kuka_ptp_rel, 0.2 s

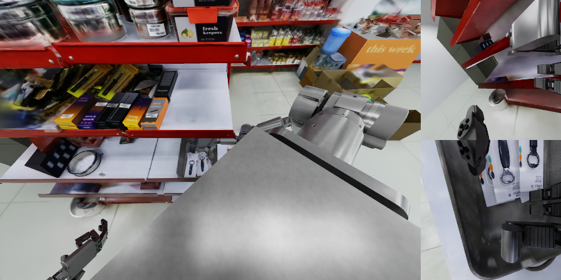R joints -99 53 -133 83 -144 -21 -18, 396 -323 41, -13 3 -99, -99 -4 13, 107, tips -59 -36 150, -93 -156 147, -70 -177 144, -6 -90 64. L joints -110 -69 -141 3 -43 -70 59, 494 432 -31, 85 45 -28, 41 -89 -21, 129, tips -62 47 147, -94 191 126, -74 219 119, -11 105 32. Torso joints 15. Base. Head -45 55. Camera 43 -43 797, 42 -40 -81, -70 -71 -2

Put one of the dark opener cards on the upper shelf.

R: PTP_REL {A1 -1.36, A2 0.77, A3 1.06, A4 1.05, A5 0.47, A6 0.38, A7 -1.65}
R: GRIP(110.2)
